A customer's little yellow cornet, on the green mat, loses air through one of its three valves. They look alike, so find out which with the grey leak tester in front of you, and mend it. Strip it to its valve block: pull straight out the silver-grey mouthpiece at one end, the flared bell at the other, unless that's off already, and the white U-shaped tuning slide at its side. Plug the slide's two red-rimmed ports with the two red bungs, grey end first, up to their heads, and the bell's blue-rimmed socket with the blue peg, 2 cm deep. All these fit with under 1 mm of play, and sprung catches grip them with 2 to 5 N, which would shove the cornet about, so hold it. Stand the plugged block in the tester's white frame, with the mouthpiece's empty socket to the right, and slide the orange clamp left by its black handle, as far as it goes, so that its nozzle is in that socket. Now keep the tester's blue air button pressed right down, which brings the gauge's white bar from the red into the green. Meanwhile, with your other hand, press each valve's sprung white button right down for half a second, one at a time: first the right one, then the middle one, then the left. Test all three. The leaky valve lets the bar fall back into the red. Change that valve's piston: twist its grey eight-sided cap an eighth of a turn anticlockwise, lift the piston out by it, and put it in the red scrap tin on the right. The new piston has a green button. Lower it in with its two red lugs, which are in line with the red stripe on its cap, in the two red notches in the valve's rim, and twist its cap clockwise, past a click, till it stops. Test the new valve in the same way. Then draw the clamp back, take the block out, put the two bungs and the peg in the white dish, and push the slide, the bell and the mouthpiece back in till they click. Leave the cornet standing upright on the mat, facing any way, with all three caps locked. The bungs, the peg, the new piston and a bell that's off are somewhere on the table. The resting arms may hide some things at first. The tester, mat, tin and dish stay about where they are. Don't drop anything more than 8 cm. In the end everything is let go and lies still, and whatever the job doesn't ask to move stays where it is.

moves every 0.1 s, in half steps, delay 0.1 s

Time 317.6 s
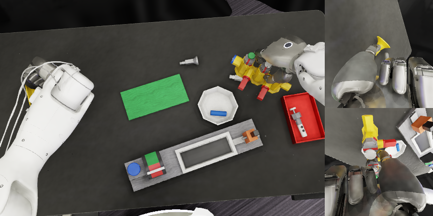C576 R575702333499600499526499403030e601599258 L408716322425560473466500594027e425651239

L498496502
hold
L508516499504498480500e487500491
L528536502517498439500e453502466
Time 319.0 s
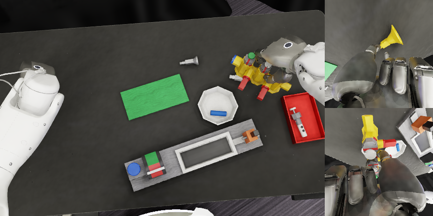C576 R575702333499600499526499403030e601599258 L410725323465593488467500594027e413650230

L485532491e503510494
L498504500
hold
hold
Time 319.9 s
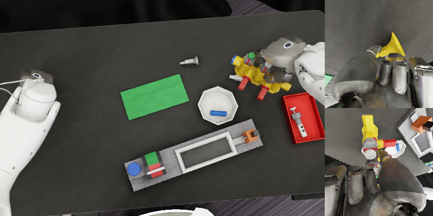C576 R575702333499600499526499403030e601599257 L408729322464593489469500595018e414652229

L500500500500500500486
L500500500500500500486
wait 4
R500470500
R500440500
R502462502
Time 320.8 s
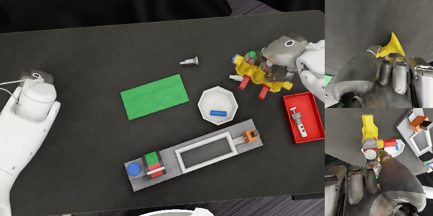C576 R575697333499600499526499403030e601597257 L408729322464593489469500595018e414652229

R502494500
hold
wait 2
R471506506500494498490e485506511
R394524517503476492490e447522537
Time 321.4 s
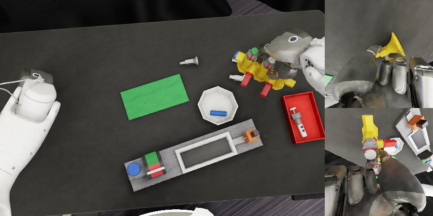C576 R574695334499600499527499404030e599596257 L408729322464593489469500595018e414652229

R298548514503456490490e400546561
R224570484500444496490e370570565
R200578441498446504490e363586548
R236568415495456508490e383580526
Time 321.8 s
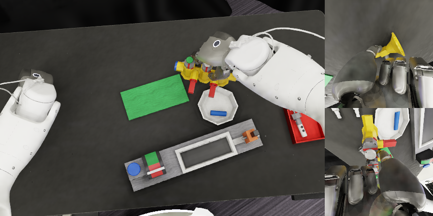C576 R518708330502600501561499421029e578607267 L408729322464593489469500595018e414652229

R333540431495474508490e425554509
R438514472498492504490e472520502
R492502497
hold
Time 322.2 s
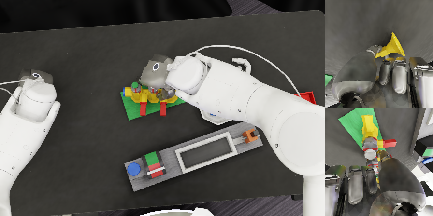C576 R497714321499600499570500429029e566616270 L408729322464593489469500595018e414652229

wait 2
R500502502
R500506502
R498508500
R498508498
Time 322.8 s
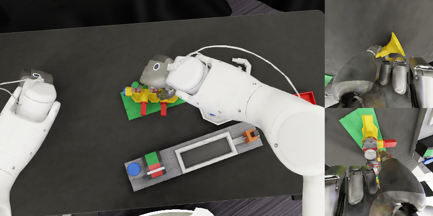C576 R497715322499600499570500428029e566617270 L408729322464593489469500595018e414652229

R500508500
R500508500
R498508500
R500506500
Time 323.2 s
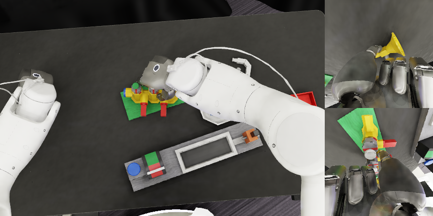C576 R497716322499600499570500428029e566618270 L408729322464593489469500595018e414652229

Re510510501
Re510510501
hold
hold
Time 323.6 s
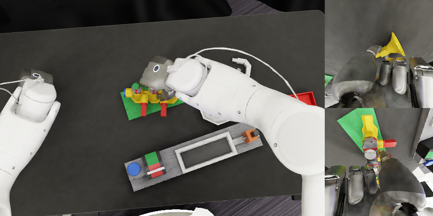C576 R497716322499600499570500429029e566619270 L408729322464593489469500595018e413651228

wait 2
L500470500
L500440500
L496462502
L498492500
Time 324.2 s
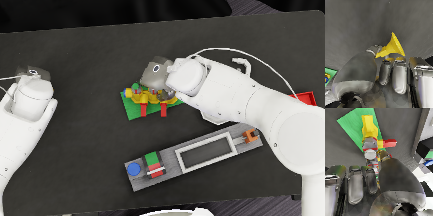C576 R497717321499600499570500429029e566619270 L408722322464593489469500595018e411650227

hold
hold
L612512510504514482490e519516508
L818514510509542449490e557546517
